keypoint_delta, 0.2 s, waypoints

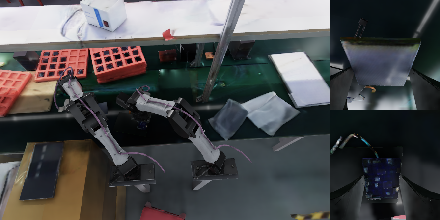R -136 910 444, 8 94 33, 98 -2 -18, 52. L -400 887 504, 0 100 -2, -27 2 96, 82. Camera 943, -1 87 49, 100 1 0

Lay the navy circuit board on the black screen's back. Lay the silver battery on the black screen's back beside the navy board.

R500497500509499501489501504 L498500499504499490499501513
